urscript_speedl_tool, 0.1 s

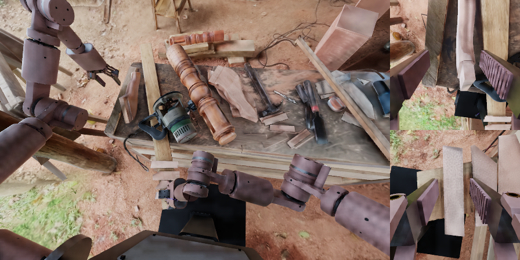R -157 700 8, -41 91 -2, -5 0 100, 38. L -403 537 457, -1 100 7, 100 0 5, 61. Camera 740, -6 92 39, 100 7 0

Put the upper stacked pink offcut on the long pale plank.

speedl(in_tool([-0.027, 0.025, -0.112, -0.01, 0.09, -0.01]), a=5) # right
rq_move(98) # right
speedl(in_tool([0.000, 0.000, 0.000, 0.00, 0.00, 0.00]), a=5) # left
rq_move(61) # left
